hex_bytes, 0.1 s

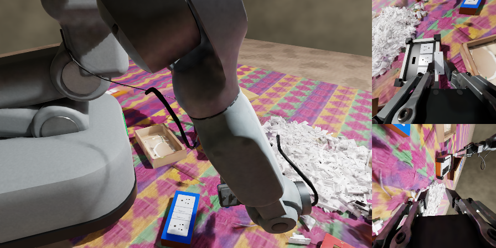R 179 493 555, 10 51 85, -14 -84 52, 43. L 53 544 940, 35 73 -59, -93 20 -31, 22. Camera 663, 0 51 86, 100 0 0

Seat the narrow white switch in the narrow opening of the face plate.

80080080080080080091D80E7A881880F812809FFF
